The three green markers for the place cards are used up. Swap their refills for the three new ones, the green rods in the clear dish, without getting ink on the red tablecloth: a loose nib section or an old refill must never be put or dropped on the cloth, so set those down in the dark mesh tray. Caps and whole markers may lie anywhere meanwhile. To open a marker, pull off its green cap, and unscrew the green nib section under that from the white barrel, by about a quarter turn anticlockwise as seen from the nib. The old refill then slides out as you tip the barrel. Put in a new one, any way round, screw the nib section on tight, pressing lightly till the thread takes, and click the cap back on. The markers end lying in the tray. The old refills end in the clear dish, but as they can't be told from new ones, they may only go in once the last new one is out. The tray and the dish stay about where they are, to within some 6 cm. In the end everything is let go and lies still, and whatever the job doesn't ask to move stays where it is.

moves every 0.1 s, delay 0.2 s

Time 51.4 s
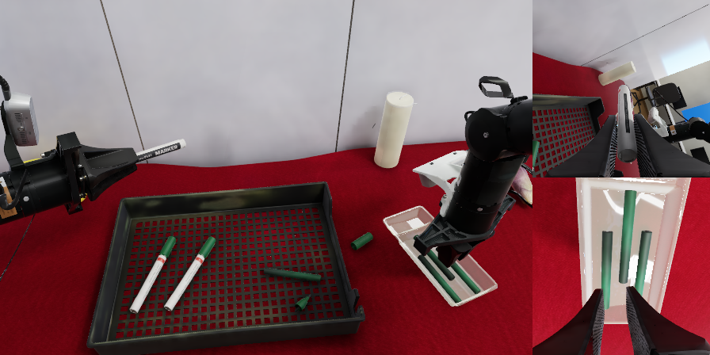C543 R569632344500600497588502548017 L459592360577513562537411473013

R502505504500504501500
R501503503500503501500
R500501504501502502500
R500500504
R500500505
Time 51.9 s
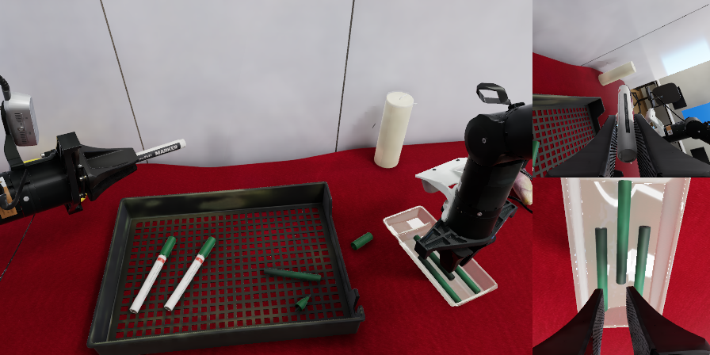C543 R571634343500600494589502545017 L459592360577513562537411473013

R500500504
R500500504
R499499503
R499499502
hold
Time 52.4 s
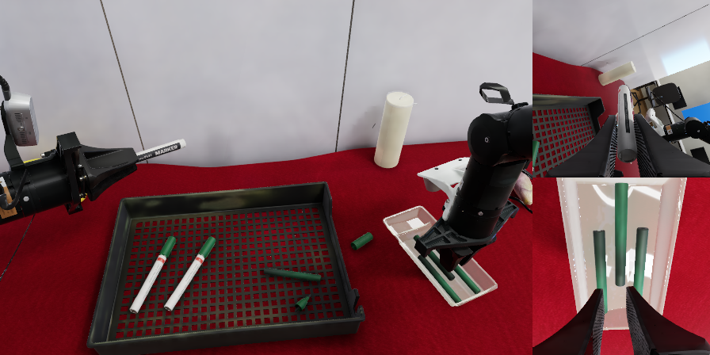C543 R571635344499600495590503543017 L459592360577513562537411473013

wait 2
R500502503500501500500
R500504505
R500505505
R500506505500502499500
R500506505
